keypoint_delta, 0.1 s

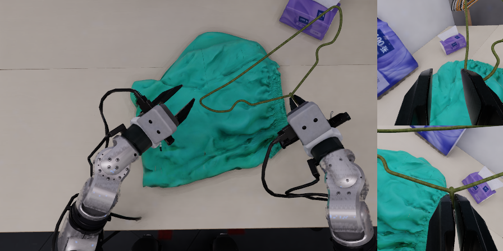R 194 634 248, -27 37 89, 81 -41 42, 4. L -9 620 252, 68 12 72, 65 34 -68, 29. Camera 856, 0 95 30, 100 0 0

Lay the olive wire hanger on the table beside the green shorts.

R483480507485479501475479499 L507482500505499492516499488
